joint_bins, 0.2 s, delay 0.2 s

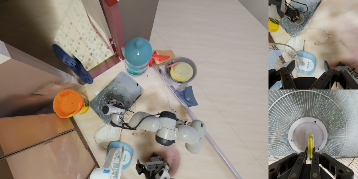R joints 16 48 5 -80 -9 117 27, 648 -21 48, -14 -14 -98, -4 -99 14, 16. L joints -41 -77 6 -162 18 99 19, 241 143 387, 32 1 -95, -81 -51 -28, 87. Camera 528 -131 1191, 10 -14 -99, -81 -59 0

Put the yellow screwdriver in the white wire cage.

128 128 128 126 128 131 128 1 128 128 128 128 128 128 128 254
